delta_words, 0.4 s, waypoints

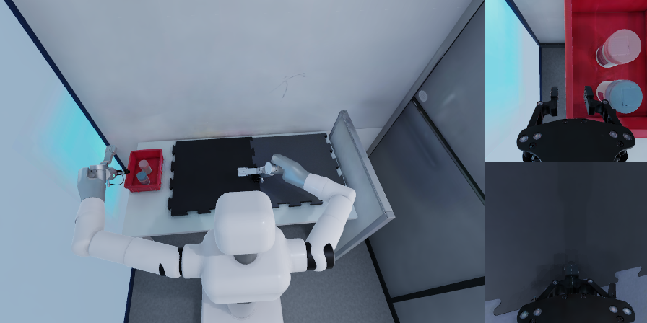R 67 1202 724, -40 85 34, -9 -40 91, 0. L -606 1120 695, -5 82 57, 100 0 9, 32. Camera 1246, 1 83 56, 100 -1 0

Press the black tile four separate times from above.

R right 2 down 13 near 32 tipaway 0 L right 0 open 1
